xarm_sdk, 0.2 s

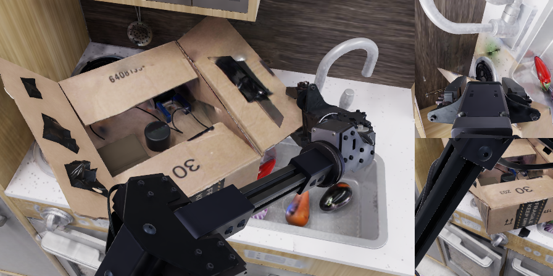R 451 -184 146, 70 42 -57, -50 -28 -82, 53. Camera 27 -161 624, 58 15 -80, 26 -97 0
arm.set_servo_cartesian([451.4, -184.1, 146.4, -125.0, 1.0, -59.6])
arm.set_gripper_position(841)

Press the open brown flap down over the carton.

arm.set_servo_cartesian([437.7, -166.2, 183.8, -125.8, 0.3, -58.8])
arm.set_gripper_position(850)
